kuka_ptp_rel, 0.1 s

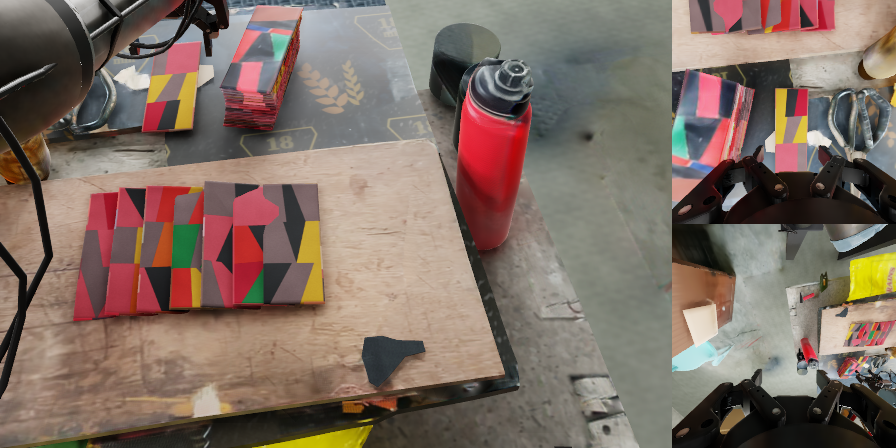R joints 44 -127 110 -95 -69 -41, 375 -368 415, 49 0 -87, 1 100 1, 87. L joints 74 -36 53 -108 -89 -19, 829 207 37, 3 2 -100, -5 100 2, 87. Camera 1 5 716, 63 -1 -78, -1 -100 0

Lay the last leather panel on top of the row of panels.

R: GRIP(87.4)
L: PTP_REL {A1 0.01, A2 0.00, A3 0.62, A4 -0.61, A5 -0.01, A6 0.01}
L: GRIP(87.1)
